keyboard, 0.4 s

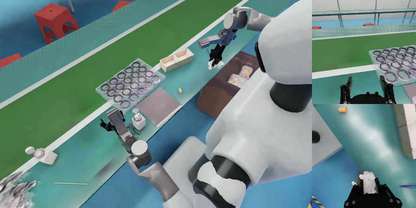R 334 700 731, -13 99 -2, -22 -1 98, 28. L -211 680 360, -59 28 76, 79 -1 62, 70. Camera 821, 0 85 53, 100 0 0

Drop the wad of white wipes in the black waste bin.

R> d93 r5 w67 i1 q4 l4 x10
